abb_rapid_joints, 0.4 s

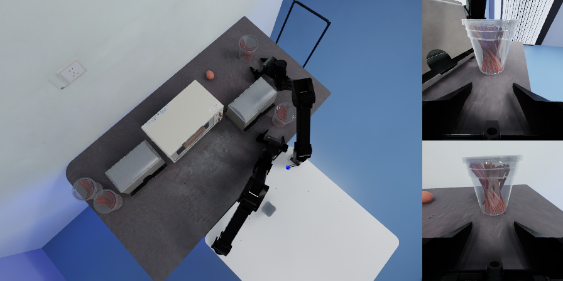R joints -36 138 80 37 -30 -10, 535 -581 19, 94 -6 -34, -7 -100 -2, 87. L joints -77 142 87 36 -5 0, 173 -318 21, 31 -89 -35, -95 -33 -1, 87. Camera 154 203 1314, 18 -19 -96, -72 -69 0
T_ROB_R: MoveAbsJ [-35.7,137.9,80.1,37.2,-30.2,-10.0], vmax, fine, tool0;
T_ROB_R: g_MoveTo 87.4;
T_ROB_L: MoveAbsJ [-76.6,142.2,87.3,36.4,-5.0,0.1], vmax, fine, tool0;
T_ROB_L: g_MoveTo 86.9;

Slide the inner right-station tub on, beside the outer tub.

T_ROB_R: MoveAbsJ [-41.6,128.8,70.2,32.5,-39.4,-17.5], vmax, fine, tool0;
T_ROB_R: g_MoveTo 87.8;
T_ROB_L: MoveAbsJ [-76.8,138.3,83.3,37.0,-8.2,5.1], vmax, fine, tool0;
T_ROB_L: g_MoveTo 70.4;
